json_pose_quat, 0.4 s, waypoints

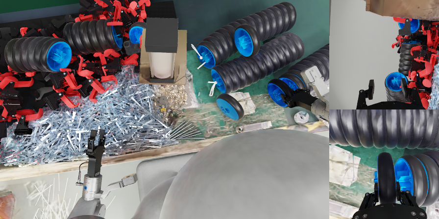R 320 -445 124, 61 12 -78, 36 -93 13, 31. L 269 272 204, 94 -25 24, 20 -19 -96, 53. Camera 115 74 944, 26 -4 -96, -17 -99 0
{"right": {"position": [0.320, -0.445, 0.124], "rotation": [0.001, 0.925, 0.193, 0.328], "gripper": 0.031}, "left": {"position": [0.269, 0.272, 0.204], "rotation": [0.436, -0.408, 0.462, -0.655], "gripper": 0.053}}

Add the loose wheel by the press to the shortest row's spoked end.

{"right": {"position": [0.323, -0.454, 0.115], "rotation": [0.000, 0.924, 0.193, 0.329], "gripper": 0.020}, "left": {"position": [0.269, 0.271, 0.203], "rotation": [0.436, -0.408, 0.463, -0.655]}}
